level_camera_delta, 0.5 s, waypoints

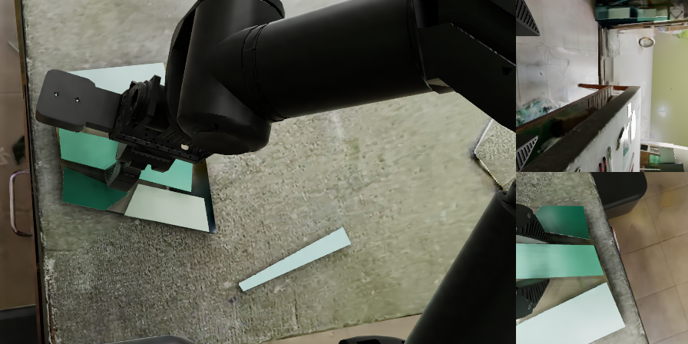R 90 807 186, -11 99 2, 17 0 99, 44. L -292 770 390, 1 30 95, 100 -1 -1, 108. Camera 845, 32 93 20, 95 -33 0

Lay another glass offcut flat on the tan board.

R500504501500500500515
